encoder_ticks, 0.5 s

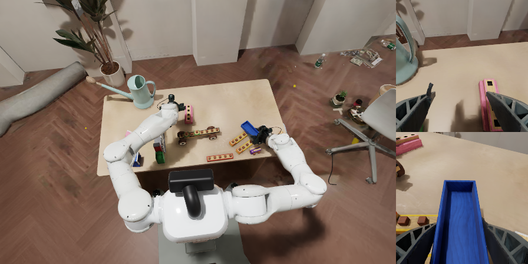R joints -68 -18 42 -77 57 5 26, 482 -377 61, 65 42 -63, 55 -83 2, 52. L joints 19 -62 -9 -76 -106 27 50, 646 95 171, 70 -4 -71, -6 -100 0, 69. Camera -138 -21 1304, 46 -1 -89, -6 -100 -2
1271,1842,2523,1169,2695,2101,2347,52,2263,1343,1949,1189,844,2353,2618,69

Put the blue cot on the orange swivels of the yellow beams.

1265,1837,2511,1178,2688,2111,2351,68,2263,1343,1949,1189,844,2353,2618,69
